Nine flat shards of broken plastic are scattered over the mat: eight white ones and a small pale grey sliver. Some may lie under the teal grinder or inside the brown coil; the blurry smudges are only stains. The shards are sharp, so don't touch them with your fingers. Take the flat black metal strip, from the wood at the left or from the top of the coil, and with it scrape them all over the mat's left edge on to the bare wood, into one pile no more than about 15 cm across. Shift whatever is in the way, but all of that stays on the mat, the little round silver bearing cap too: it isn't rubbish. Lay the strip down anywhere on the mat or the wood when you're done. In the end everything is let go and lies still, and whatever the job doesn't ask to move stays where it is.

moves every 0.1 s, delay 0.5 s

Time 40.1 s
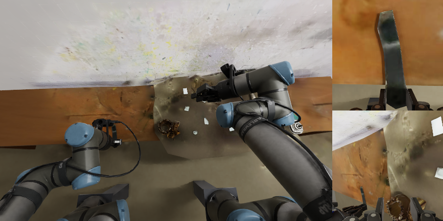C571 R534639309430571506570571493039 L433683260500600500600500507029

L500492500
L500489501
L500487501
L500487501
L500487501
L500487501
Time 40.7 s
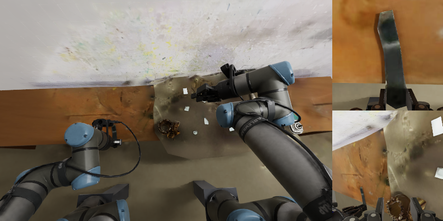C571 R534639309430571506570571493039 L433682259500600500600500507029

L500491501
L500495501
hold
hold
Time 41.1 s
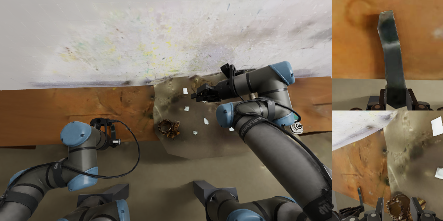C571 R534639309430571506570571493039 L433678259500600500600500507029

hold
L501499503500502500490
L503498505500505499490
L506498507500508498490
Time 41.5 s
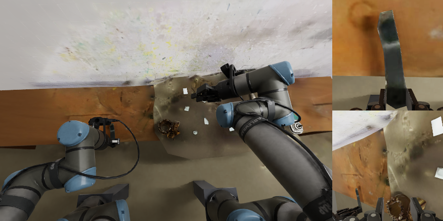C571 R534639309430571506570571493039 L433676259500600500600500507029

L508497509501510497490
L510497511501513497490
L512496514502515497490
L514495516502518496490
L515495517503519496490
L517494519503522495490
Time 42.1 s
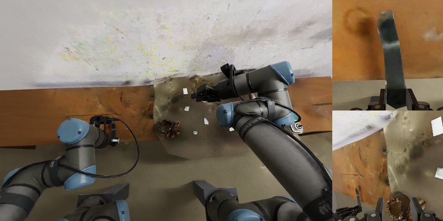C571 R534639309430571506570571493039 L435675262502600500600498499029

L519494519503523495490
L521492522504526494490
L523493521504527494490
L525492523505528494490
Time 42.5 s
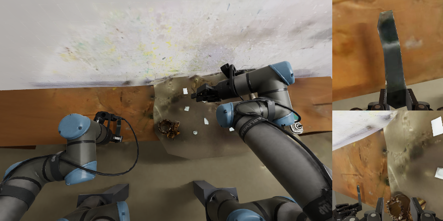C571 R534639309430571506570571493039 L439673267507600502597493478029

L526492523506529494490
L527491524507530494490
L529491524508532494490
L531490524509532494490
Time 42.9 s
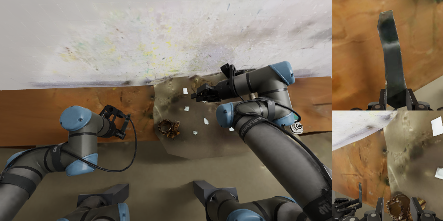C571 R534639309430571506570571493039 L446670275515599504585489449029

L532490523509533494490
L532490524510533493490
L534490524510534493490
L535490522511534493490
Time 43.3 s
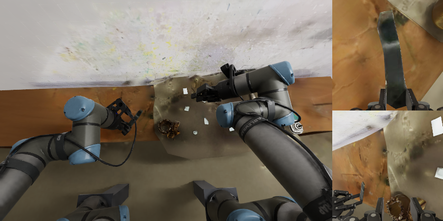C571 R534639309430571506570571493039 L456667284524597505560489421029

L536489522512534494490
L536490520513534493490
L536490520514534493490
L536490519514533493490
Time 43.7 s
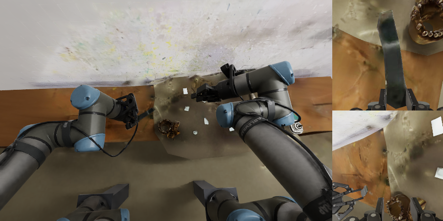C571 R534639309430571506570571493039 L467664292534594505522497402029

L537490518515532493490
L537490517515532493490
L537491515516531493490
L536490515516530493490
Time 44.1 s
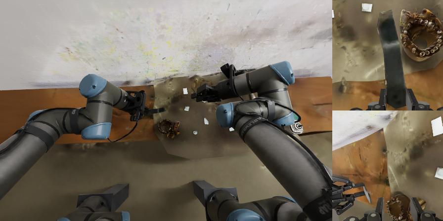C571 R534639309430571506570571493039 L480659300543590504480513403029

L535491513516529493490
L535491513516528493490
L534492511516527493490
L533492510515525493490
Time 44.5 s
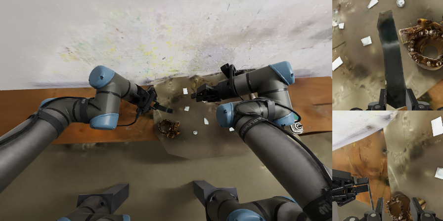C571 R534639309430571506570571493039 L493656307551586502446534423029

L531492509515524493490
L529493507514522493490
L528494507514520494490
L526494506513518494490
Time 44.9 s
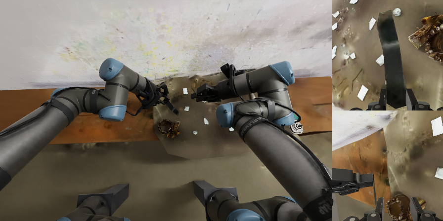C571 R534639309430571506570571493039 L505652312558581499428552454029

L524495505513517495490
L521495504512516495490
L519496503510514495490
L517496503509512495490
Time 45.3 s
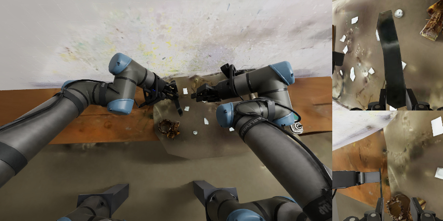C571 R534639309430571506570571493039 L516649315564576497424563487029

L514497502507509496490
L512498502506507497490
L509499502504505498490
L505500501503504499490
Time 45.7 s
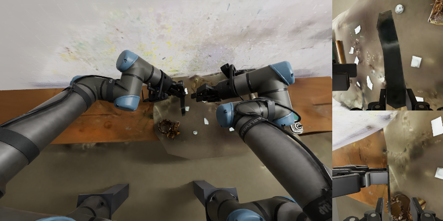C571 R534639309430571506570571493039 L524647317568573495428568512029

L502500500
hold
hold
hold
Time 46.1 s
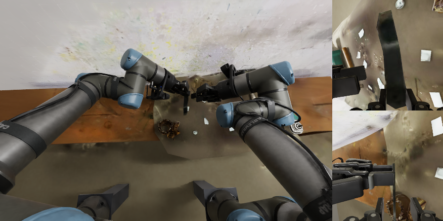C571 R534639309430571506570571493039 L528646318570571494432570524029

hold
R493509501
R478525501502499500500
R472531500
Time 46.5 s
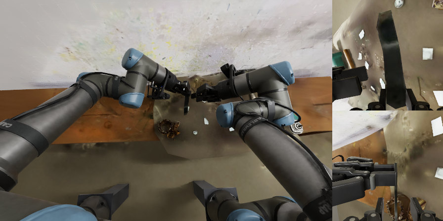C571 R534639309430571506570571493039 L529646318570571493433569526029

R481521499
R495506499
hold
hold
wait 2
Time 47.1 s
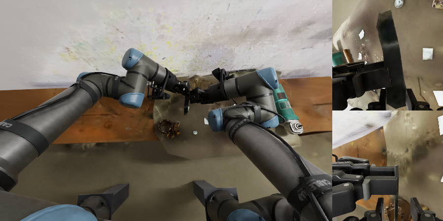C571 R526647309429571507570571495039 L529646318570571493433569526029

R500500500500500500461
R500500500500500500461
R500500500500500500462
R500500500500500500479
R500500500500500500495
R500500500500500500495
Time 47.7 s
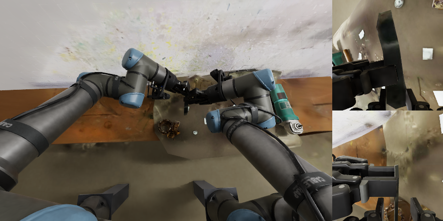C571 R526647309430571507570571495038 L529646318570571493433569526029

R500500500500500500495
hold
L500500500500500500527
L500500500500500500527
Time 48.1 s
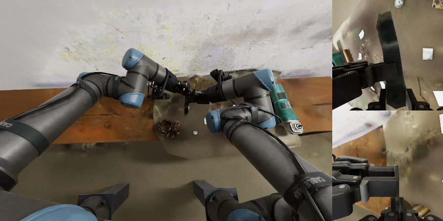C571 R526647309429571507570571495005 L529646318570571493433569526029

L500500500500500500527
L500500500500500500518
L500500500500500500505
hold
hold
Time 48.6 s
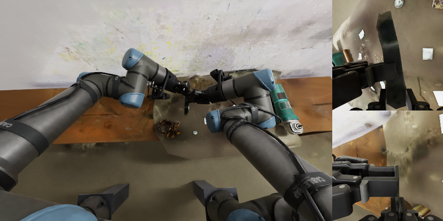C571 R526647309430571507570571495005 L529646318570571493433569526037

hold
L492492502
L477477503
L470469504
